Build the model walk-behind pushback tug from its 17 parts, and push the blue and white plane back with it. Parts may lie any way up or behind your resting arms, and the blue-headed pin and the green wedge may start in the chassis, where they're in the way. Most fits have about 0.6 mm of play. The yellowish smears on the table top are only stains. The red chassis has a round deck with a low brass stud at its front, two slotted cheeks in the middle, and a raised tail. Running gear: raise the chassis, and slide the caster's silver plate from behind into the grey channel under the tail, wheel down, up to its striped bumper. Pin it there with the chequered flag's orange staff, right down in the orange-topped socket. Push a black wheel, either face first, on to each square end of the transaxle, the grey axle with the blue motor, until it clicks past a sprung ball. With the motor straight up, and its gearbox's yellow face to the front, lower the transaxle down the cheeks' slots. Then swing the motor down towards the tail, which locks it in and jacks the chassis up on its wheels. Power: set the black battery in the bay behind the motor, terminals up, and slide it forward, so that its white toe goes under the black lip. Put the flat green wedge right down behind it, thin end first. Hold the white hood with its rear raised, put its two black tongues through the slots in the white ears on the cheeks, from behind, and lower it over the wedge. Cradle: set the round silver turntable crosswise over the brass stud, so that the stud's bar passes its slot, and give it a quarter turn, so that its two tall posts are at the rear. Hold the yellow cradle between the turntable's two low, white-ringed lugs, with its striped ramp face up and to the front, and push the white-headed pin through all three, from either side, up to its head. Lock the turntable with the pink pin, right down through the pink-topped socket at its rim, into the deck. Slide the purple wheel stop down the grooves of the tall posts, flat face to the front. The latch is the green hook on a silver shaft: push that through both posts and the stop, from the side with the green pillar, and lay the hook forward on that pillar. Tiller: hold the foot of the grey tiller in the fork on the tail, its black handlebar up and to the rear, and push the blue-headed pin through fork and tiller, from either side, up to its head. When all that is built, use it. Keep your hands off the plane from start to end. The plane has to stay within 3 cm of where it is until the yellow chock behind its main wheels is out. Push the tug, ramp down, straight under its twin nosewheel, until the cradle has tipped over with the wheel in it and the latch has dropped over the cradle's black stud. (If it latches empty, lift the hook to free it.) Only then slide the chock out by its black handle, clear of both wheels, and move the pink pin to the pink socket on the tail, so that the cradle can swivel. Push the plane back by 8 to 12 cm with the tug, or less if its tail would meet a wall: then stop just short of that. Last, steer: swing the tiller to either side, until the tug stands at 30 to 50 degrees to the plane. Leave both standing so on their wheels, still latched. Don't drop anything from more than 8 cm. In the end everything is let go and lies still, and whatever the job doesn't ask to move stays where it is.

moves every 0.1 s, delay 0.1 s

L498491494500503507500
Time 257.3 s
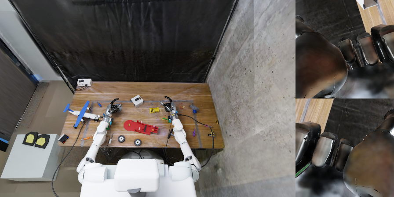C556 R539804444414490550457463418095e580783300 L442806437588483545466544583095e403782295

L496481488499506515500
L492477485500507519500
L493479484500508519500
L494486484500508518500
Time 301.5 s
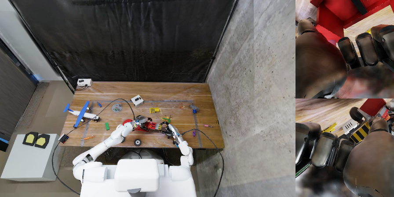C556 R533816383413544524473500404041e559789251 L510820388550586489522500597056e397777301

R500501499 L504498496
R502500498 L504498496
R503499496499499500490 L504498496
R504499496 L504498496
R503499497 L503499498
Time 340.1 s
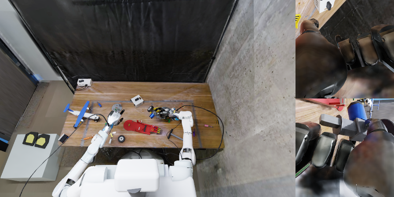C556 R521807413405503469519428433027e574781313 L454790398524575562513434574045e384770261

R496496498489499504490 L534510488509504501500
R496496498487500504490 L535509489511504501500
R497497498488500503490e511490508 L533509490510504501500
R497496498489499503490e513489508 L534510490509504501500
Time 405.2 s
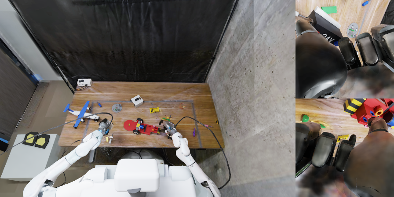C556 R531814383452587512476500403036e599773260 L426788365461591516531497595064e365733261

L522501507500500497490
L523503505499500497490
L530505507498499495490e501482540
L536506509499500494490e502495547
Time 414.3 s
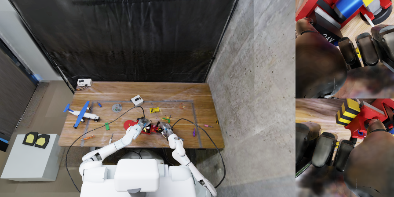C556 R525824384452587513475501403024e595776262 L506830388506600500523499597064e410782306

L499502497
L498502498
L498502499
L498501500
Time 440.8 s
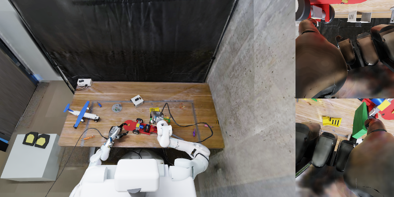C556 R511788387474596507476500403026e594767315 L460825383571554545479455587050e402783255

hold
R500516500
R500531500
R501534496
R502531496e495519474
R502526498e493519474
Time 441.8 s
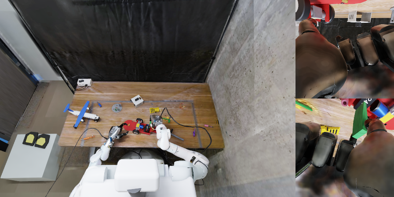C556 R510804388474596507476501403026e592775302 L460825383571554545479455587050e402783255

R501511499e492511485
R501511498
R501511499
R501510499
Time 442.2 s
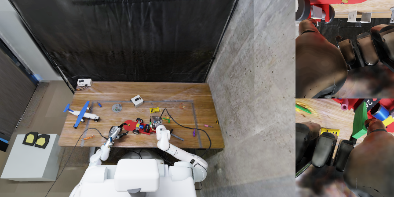C556 R510808387474596507476500403026e590778298 L460825383571554545479455587050e402783255

R501509499
R501506499
R501503500e496504495
Re496504496
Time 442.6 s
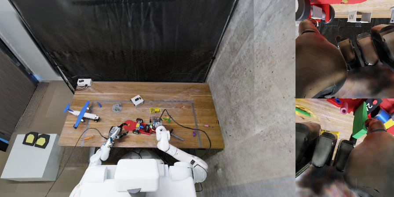C556 R510810387474596507476500403026e590779297 L460825383571554545479455587050e402783255

R501502500
R501502499
hold
hold
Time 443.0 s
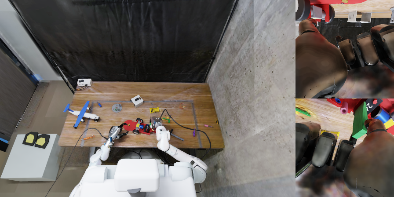C556 R510810387474596506476500403026e589779296 L460825383571554545479455587050e402782255

hold
L498497499
L496495498
L493490497
L491488495
L489482499499499501500
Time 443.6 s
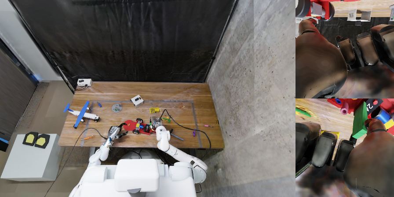C556 R511810387474596507476500403026e589779295 L458822382571554545479455587050e401782254

L488478503497498502500
L497484517496496502500
L507494529494494503500
L513498534493494502500
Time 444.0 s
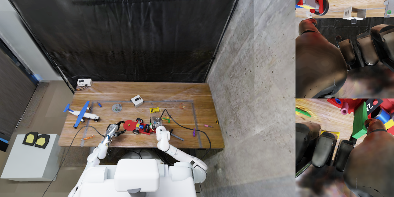C556 R511810387474596507476500403026e589779295 L456817385568559545477460588050e400780252

L515495535494495501500
L515496536494494502500
L515496536494494502500
L516494536494494501500
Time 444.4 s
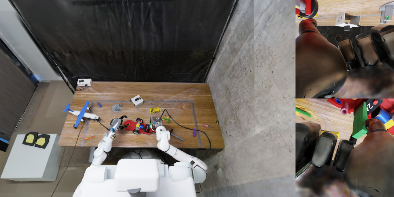C556 R511810387474596507476500403026e589779295 L460819399562566543470469590050e407786259

L515496537494494501500
L516495537494495501500
L516496537494495502500
L515497538493494502500
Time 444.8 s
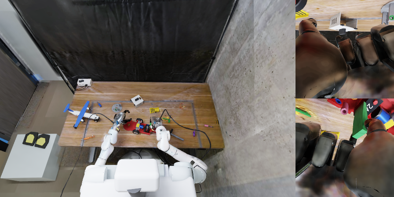C556 R511810387474596507476500403026e589779295 L465819412556571541463477590050e415790270

L516496536494494501500
L516496537494494501500
L516497537493495502500e518497544
L516496537493495502500e518495545
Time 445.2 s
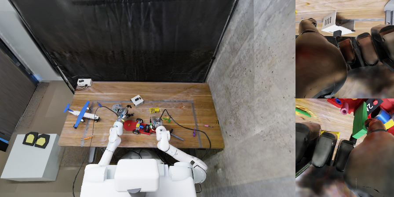C556 R511810387474596507476500403026e589779295 L469820426551577538456485589050e423791284

L515495538494495502500
L516496537494494502500
L514497534494495502500
L511496523496497501500
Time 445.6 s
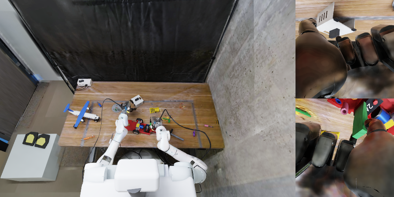C556 R511810387474596507476500403026e589779295 L474821440546582534449493586050e431788300

L507496520497497501500
L506499518496497501500
L507499517496498501500
L505498515498498501500
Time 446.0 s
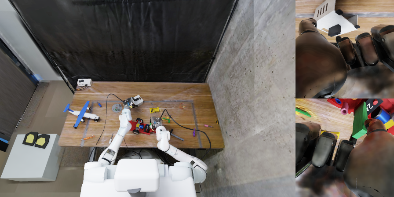C556 R511810387474596507476500403026e589779295 L477820447543585531446497584050e436784310

L504499512498498501500
L503499509
L503498508499499500500
L502499508498498500500
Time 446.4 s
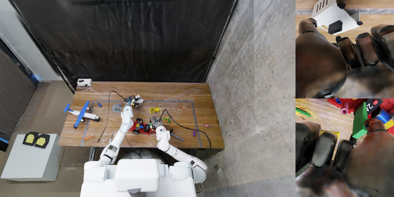C556 R511810387474596507476500403026e589779295 L478820451542586530444498583050e439781316

L503500508
L503499508499499501500
L501499505
L500498502
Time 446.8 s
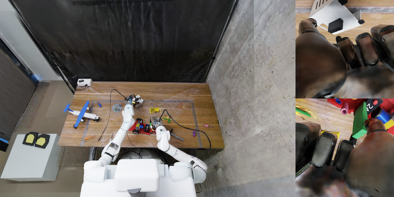C556 R511810387474596507476500403026e589780295 L479821454541587529443500582050e441779319

hold
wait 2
R498502501502500498490
R496504501504500496490
R495507499503499498490
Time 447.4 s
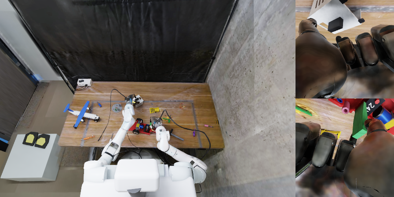C556 R511811388476597509476503403026e589780295 L479820454541587529443499582050e441779320

R497507499
R501507499
R501506500
R501505500e496504495
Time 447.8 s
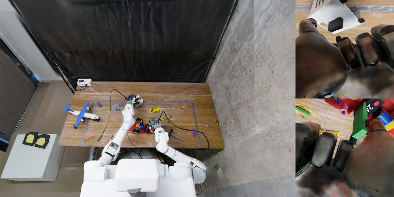C556 R510813388477597510477505403026e588781294 L479820454541587529443500582050e441779320

R500505500e496504495
R501506499
R500507499
R500505499
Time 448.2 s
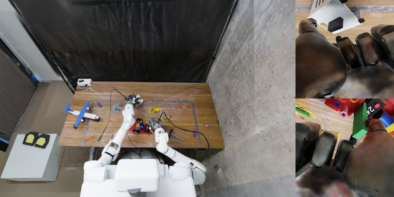C556 R510815388477597511477505403026e588781292 L479820454541587529443500582050e441779320

R500506500
R500507500
R500507500
R500507499
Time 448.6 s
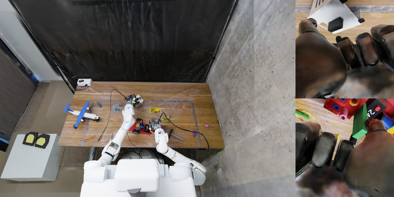C556 R510817388477597511477505403026e588782291 L479820454541587529443499582050e441779320

R500507500
R500507499
R500507500
R500508500
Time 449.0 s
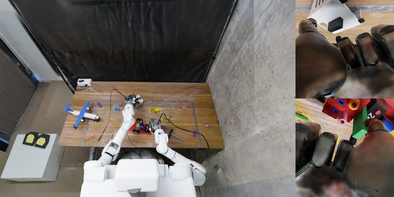C556 R510820388477597511477505403026e587782290 L479820454541587529443499582050e441779320

R500507500
R500507499
R500507500
R500507499
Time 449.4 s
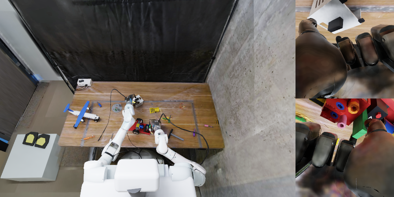C556 R510822388477597511477505403026e587783289 L479820454541587529443499582050e441779320

R500504500
R500502500
hold
hold
